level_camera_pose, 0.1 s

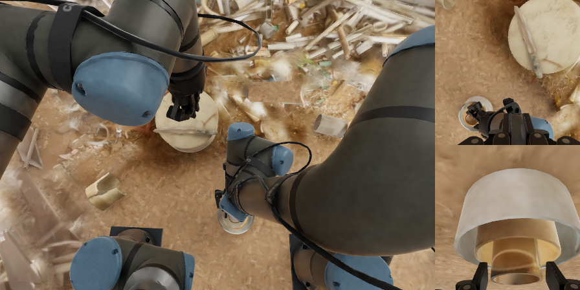R 42 823 50, -2 73 -68, 100 2 0, 61. L -66 456 250, 0 100 0, 39 0 92, 14. Camera 906, -2 94 34, 100 2 0
R511706262498573432600502500061 L483614313500600500539500592014

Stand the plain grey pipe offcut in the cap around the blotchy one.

R511704262498573432600502500061 L484614313500600500539500592014
